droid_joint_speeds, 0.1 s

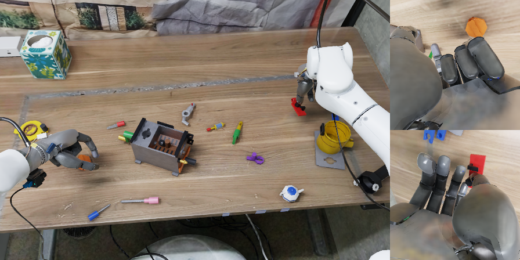R joints -14 -52 -48 -89 -41 -32 62, 621 -368 102, 0 31 -95, 85 -51 -16, 12, tips -75 152 231, -75 175 228, -92 134 186, -105 129 162, -107 127 139. L joints 69 65 7 -122 -2 23 -20, 444 230 98, -17 -41 -89, 92 25 -29, 30, tips -72 141 219, -71 183 220, -36 153 135, -15 154 131, 1 157 123. Camera 23 -17 876, 55 -3 -84, -5 -100 0

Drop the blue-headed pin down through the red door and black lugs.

[-0.16, -0.51, 0.15, -0.62, 0.33, 0.48, -0.08, 1.00, 0.000, 0.000, 0.000, 0.000, 0.000, 0.000, 0.000, 0.000, 0.000, 0.000, 0.000, 0.000, 0.000, 0.000, 0.000, 0.79, -0.23, -0.13, -0.67, 0.40, 0.82, 0.76, 0.70, 0.000, 0.000, 0.000, 0.000, 0.000, 0.000, 0.000, 0.000, 0.000, 0.000, 0.000, 0.000, 0.000, 0.000, 0.000]
